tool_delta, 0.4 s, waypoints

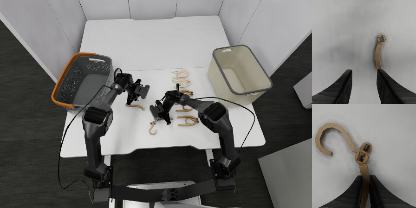R 16 957 422, -32 93 -16, -40 2 92, 10. L -108 883 529, 19 97 13, -37 19 -91, 31. Camera 993, 0 88 48, 100 0 0

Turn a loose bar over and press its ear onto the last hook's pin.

R497499503501499501490 L500500500500500500501
